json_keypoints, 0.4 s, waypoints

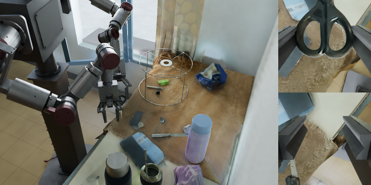R 362 -229 165, 4 -10 -99, -94 -35 0, 45. L 360 -64 147, 23 -67 -71, -94 -35 2, 62. Camera 650 -1019 1041, -15 75 -65, 98 19 0
{"right": {"points": [356.8, -217.5, 284.8, 392.0, -217.9, 165.6, 331.4, -240.3, 165.3]}, "left": {"points": [332.0, 16.1, 231.6, 321.9, -78.5, 147.8, 398.3, -49.8, 146.0]}}

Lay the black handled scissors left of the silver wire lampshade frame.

{"right": {"points": [337.6, -295.6, 299.1, 372.0, -296.3, 179.6, 311.1, -318.7, 179.8]}, "left": {"points": [360.1, 110.1, 306.5, 375.5, 25.1, 220.9, 411.7, 42.2, 219.7]}}
